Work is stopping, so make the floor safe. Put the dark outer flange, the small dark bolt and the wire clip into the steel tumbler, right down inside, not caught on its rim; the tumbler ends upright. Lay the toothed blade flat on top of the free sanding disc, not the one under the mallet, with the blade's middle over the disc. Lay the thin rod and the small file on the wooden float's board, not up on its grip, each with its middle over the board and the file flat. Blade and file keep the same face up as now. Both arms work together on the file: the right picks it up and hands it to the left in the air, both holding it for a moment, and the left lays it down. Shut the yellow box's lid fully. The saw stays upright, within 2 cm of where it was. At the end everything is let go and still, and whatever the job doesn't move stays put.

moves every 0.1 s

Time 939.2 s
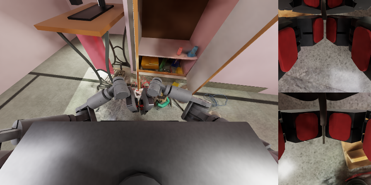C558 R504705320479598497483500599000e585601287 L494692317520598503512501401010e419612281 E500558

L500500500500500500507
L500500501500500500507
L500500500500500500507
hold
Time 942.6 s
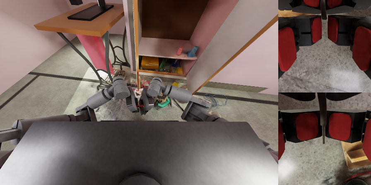C558 R504705320479598497483500599000e585601287 L494692317520598503512500401015e419612281 E500558

L500500500500500500507
L500500500500500500507
L500500500500500500507
L500500500500500500507
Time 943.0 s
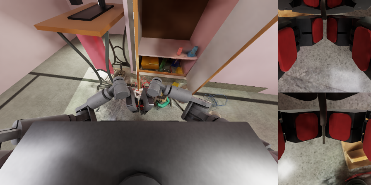C558 R504705320479598497483500599000e585601287 L494692317520598503512500401010e419612281 E500558

L500500500500500500507
L500500500500500500507
L500500500500500500507
L500500500500500500507
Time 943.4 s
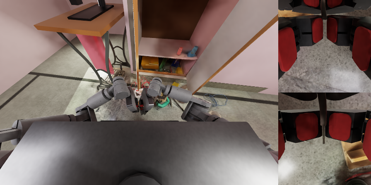C558 R504705320479598497483500599000e585601287 L494692317520598503512501401012e419612281 E500558

L500500500500500500507
hold
hold
hold
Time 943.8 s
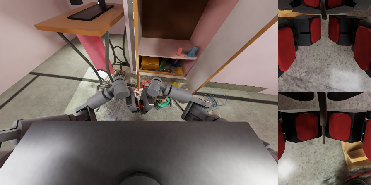C558 R504705320479598497483500599000e585601287 L494692317520598503512501401015e419612281 E500558

hold
hold
L500500500500500500507
L500500500500500500507
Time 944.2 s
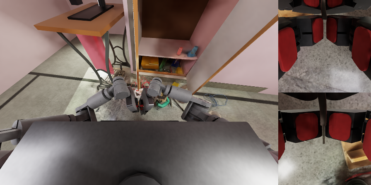C558 R504705320479598497483500599000e585601287 L494692317520598503512501401011e419612281 E500558

L500500500500500500507
hold
L500500500500500500507
hold
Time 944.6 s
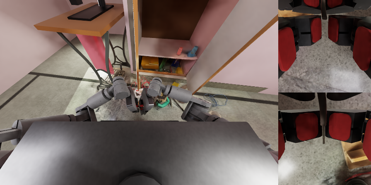C558 R504705320479598497483500599000e585601287 L494692317520598503512501401015e419612281 E500558

hold
hold
hold
hold
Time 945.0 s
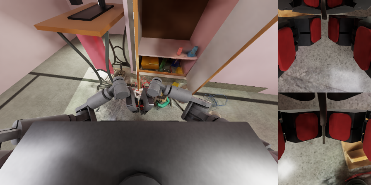C558 R504705320479598497483500599000e585601287 L494692317520598503512501401014e419612281 E500558

hold
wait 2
L500500500500500500523
L500500500500500500523
hold
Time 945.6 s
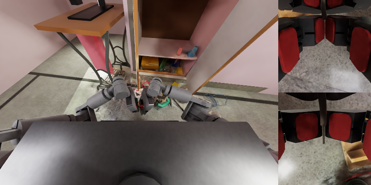C558 R504705320479598497483500599000e585601287 L494692317520598503512501401021e419612281 E500558

L500500500500500500514
hold
hold
L500500500500500500508
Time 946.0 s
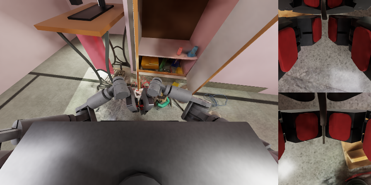C558 R504705320479598497483500599000e585601287 L494692317520598503512501401026e419612281 E500558

L500500500500500500509
hold
hold
L500500500500500500514
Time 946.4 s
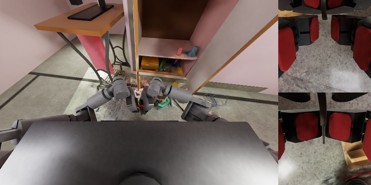C558 R504705320479598497483500599000e585601287 L494692317520598503512501401031e419612281 E500558

hold
hold
L500500500500500500508
L500500500500500500511
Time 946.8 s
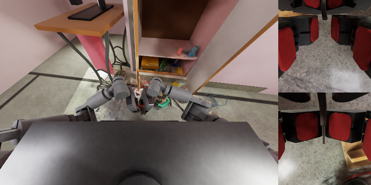C558 R504705320479598497483500599000e585601287 L494692317520598503512501401029e419612281 E500558

hold
hold
L500500500500500500510
hold
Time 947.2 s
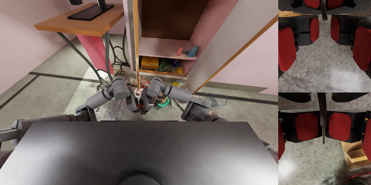C558 R504705320479598497483500599000e585601287 L495692317521598503512501401030e419612281 E500558

hold
L500500500500500500508
L500500500500500500511
hold
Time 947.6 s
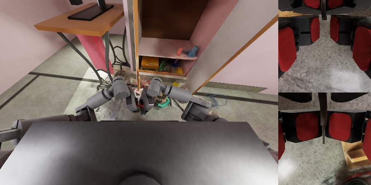C558 R504705320479598497483500599000e585601287 L495692317521598503512501401028e419612281 E500558

hold
L500500500500500500515
hold
hold
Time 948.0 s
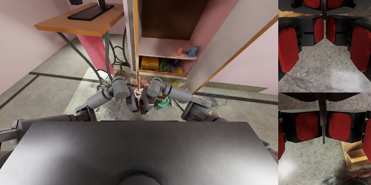C558 R504705320479598497483500599000e585601287 L495692317521598503512501401012e419612281 E500558

L500500500500500500512
hold
hold
L500500500500500500505
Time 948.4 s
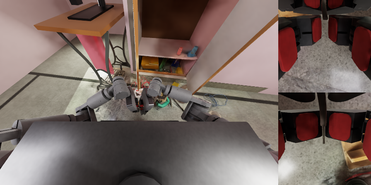C558 R504705320479598497483500599000e585601287 L495692317521598503512501401026e419612281 E500558

L500500500500500500510
hold
hold
L500500500500500500511
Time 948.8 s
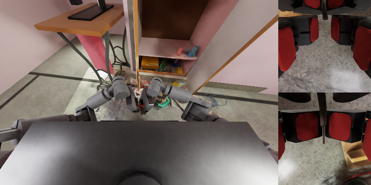C558 R504705320479598497483500599000e585601287 L495692317521598503512501401031e419612281 E500558

hold
hold
L500500500500500500508
L500500500500500500510
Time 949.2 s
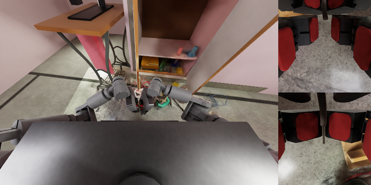C558 R504705320479598497483500599000e585601287 L495692317521598503512501401029e419612281 E500558

hold
hold
L500500500500500500514
L501500500
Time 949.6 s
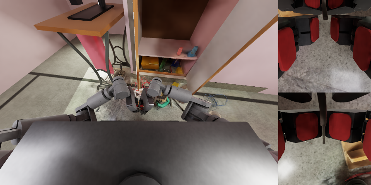C558 R504705320479598497483500599000e585601287 L495692317520598503512501401024e419612281 E500558

L503499501
L504498501500500500508
L504497500500500500510
L503498500
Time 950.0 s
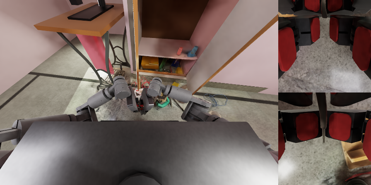C558 R504705320479598497483500599000e585601287 L496691317521598503512501401018e420611281 E500558

L503499501
L503498501500500500511
L502499500e497497504
Le496498504
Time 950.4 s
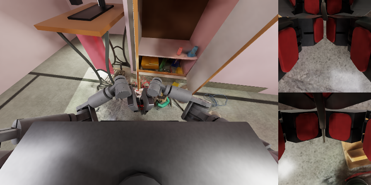C558 R505705319480598497483500599000e585601287 L497690317521598503512501401022e420610282 E500558

L500500500500500500511
hold
hold
L500500500500500500507
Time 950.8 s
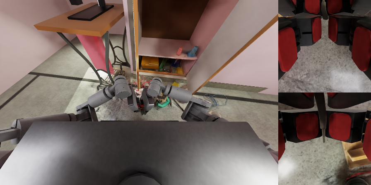C558 R505705319480598497483500599000e585601287 L497690317521598503512501401021e420610283 E500558

L500500500500500500510
hold
hold
L500500500500500500509
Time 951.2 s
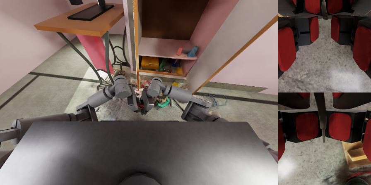C558 R505705319480598497483500599000e585601287 L497690317521598503512501401031e420610283 E500558

hold
hold
L500500500500500500512
L500500500500500500510
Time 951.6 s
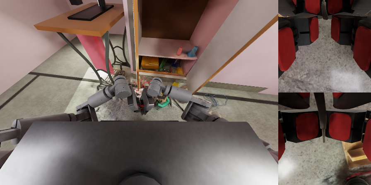C558 R505705319480598497483500599000e585601287 L497690317521598503512501401027e420610283 E500558

hold
L500500500500500500505
L500500500500500500516
hold
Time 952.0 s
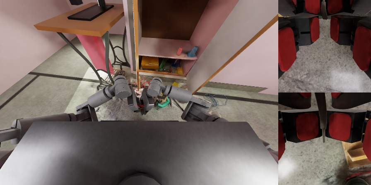C558 R505705319480598497483500599000e585601287 L497690317521598503512501401021e420610283 E500558

hold
L500500501500500500510
L500500500500500500510
hold
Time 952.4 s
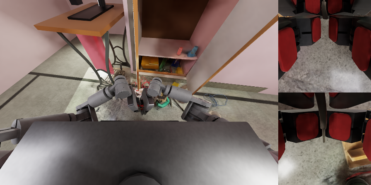C558 R505705319480598497483500599000e585601287 L497690318521598503512501401023e420610283 E500558

L500500500500500500507
L499500500500500500515
hold
hold
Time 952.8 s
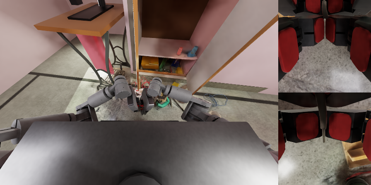C558 R505705319480598497483500599000e585601287 L497690318521598503512501401021e420610283 E500558

L500500500500500500511
hold
hold
L500500500500500500508
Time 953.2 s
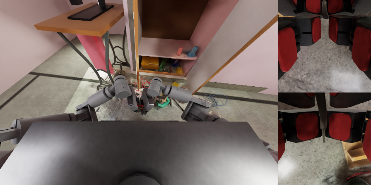C558 R505705319480598497483500599000e585601287 L497690318521598503512501401023e420610283 E500558

L500500500500500500511
hold
hold
L500500500500500500514
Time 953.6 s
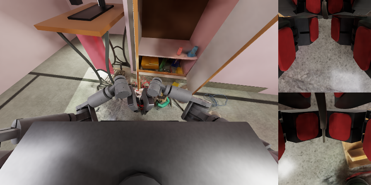C558 R505705319480598497483500599000e585601287 L497690318521598503512501401031e420610283 E500558

hold
hold
L500500500500500500508
L500500500500500500509
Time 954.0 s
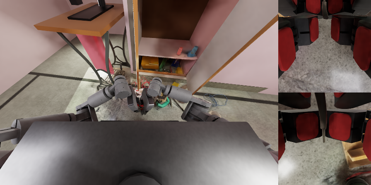C558 R505705319480598497483500599000e585601287 L497690318521598503512501401029e420610283 E500558

hold
hold
L500500500500500500516
hold
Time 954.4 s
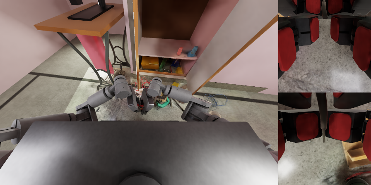C558 R505705319480598497483500599000e585601287 L497690318521598504512501401024e420610283 E500558

hold
L500500500500500500508
L500500500500500500511
hold
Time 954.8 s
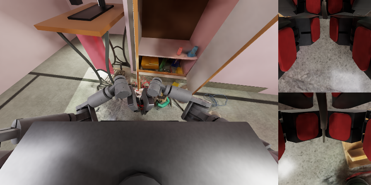C558 R505705319480598497483500599000e585601287 L497690318521598504512501401019e420610283 E500558

hold
L500500500500500500523
hold
hold
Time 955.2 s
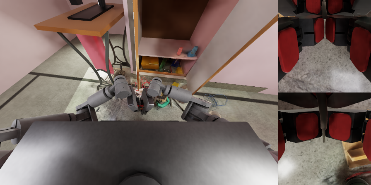C558 R505705319480598497483500599000e585601287 L497690318521598504512501401021e420610283 E500558

L500500500500500500510
hold
hold
L501500500500500500507
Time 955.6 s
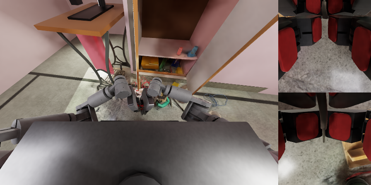C558 R505705319480598497483500599000e585601287 L497690318521598503512501401026e420610283 E500558

L500500500500500500510
L498501500500500500540
L497501500500500500540
L497501499500500500540
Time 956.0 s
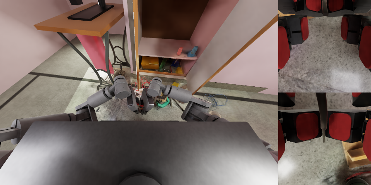C558 R505705319480598497483500599000e585601287 L496691318520598503512501401079e419610283 E500558

L497500499500500500540
L497501500500500500520
L498501500500500500507
hold
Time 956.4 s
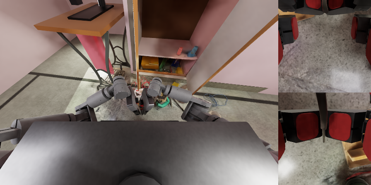C558 R505705319480598497483500599000e585601287 L495691317521598503512501401106e418611283 E500558

hold
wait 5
L500498500500500500460
L500496500500500500460
L499495500500500500460
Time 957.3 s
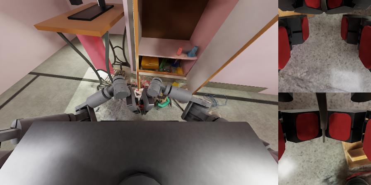C558 R505705319480598497483500599000e585601287 L495690317520598503512501401042e418611283 E500558

L499494500500500500460
L499494500500500500485
L498494500500500500473
L499495500
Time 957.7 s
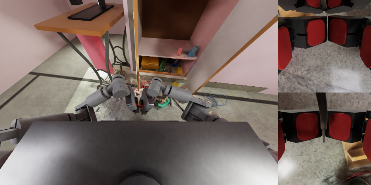C558 R505705319480598497483500599000e585601287 L494688317520598503512501401002e418610283 E500558

L499496500
L499498500
hold
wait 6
L502499500
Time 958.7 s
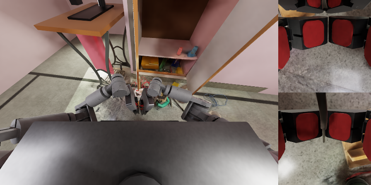C558 R505705319480598497483500599000e585601287 L494687317520598503512501401001e419610283 E500558

L504499500
L505499500
L504499501
L504499501
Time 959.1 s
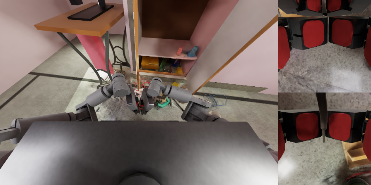C558 R505705319480598497483500599000e585601287 L496686317521598503512501401001e420609284 E500558

L504499501
L504499500
L505499500
L505499501e499495505
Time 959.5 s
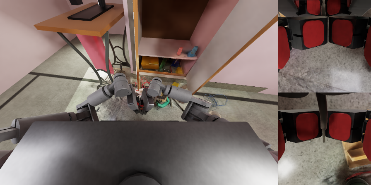C558 R505705319480598497483500599000e585601287 L498686317521598503512501401001e421608284 E500558

L504499501e499495505
L503499501
L502500500
L504500500
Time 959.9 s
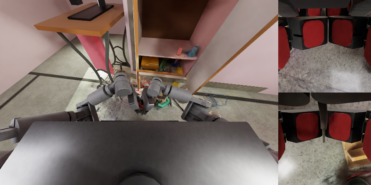C558 R505705319480598497483500599000e585601287 L499686318521598503512501401001e421607285 E500558

L503501500
hold
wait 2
L499500502
L498500503
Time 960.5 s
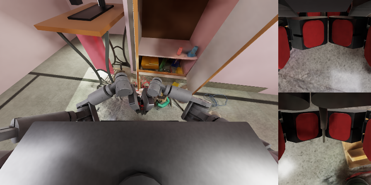C558 R505705319480598497483500599000e585601287 L499686318521598503512501401001e422606285 E500558

L499500503
L499501502
L498502501
L498503500
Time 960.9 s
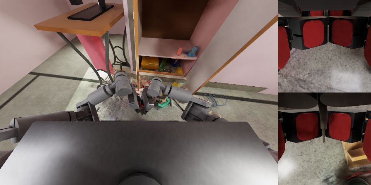C558 R505705319480598497483500599000e585601287 L499686319521598503512501401001e421606286 E500558

L499502500
L498502500
L498503500
L498502499
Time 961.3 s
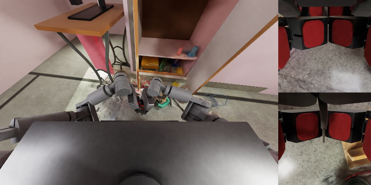C558 R505706320480598497483500599000e585601287 L499687319521598503512501401001e420607285 E500558

L498502499
L497503500
L498502500
L500500500
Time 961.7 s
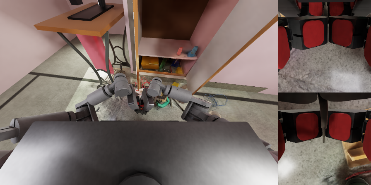C558 R505706320480598497483500599000e585601287 L498687319521598503512501401001e420608285 E500558

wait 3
L499502500
L498503499
L497503499
L497503500
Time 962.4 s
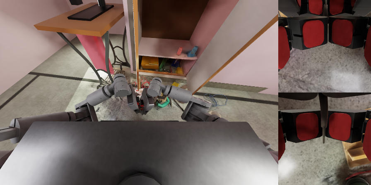C558 R506706319480598497483500599000e585601287 L497688319521598503512501401001e419608285 E500558

L497503500
L497503500
L498504500
L498504499
